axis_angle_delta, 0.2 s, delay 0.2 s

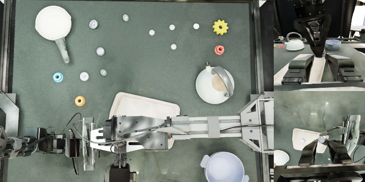R -53 35 113, -21 0 -98, 0 100 0, 25. L -55 40 96, 1 -100 8, -100 -1 0, 25. Camera 7 17 856, 11 -3 -99, 0 -100 3

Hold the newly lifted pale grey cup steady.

right position: 0.0 0.0 0.0; rotation: -0.04 -0.88 0.47 0.1; gripper: 4.3
left rotation: 0.10 0.05 0.99 0.2; gripper: 1.5
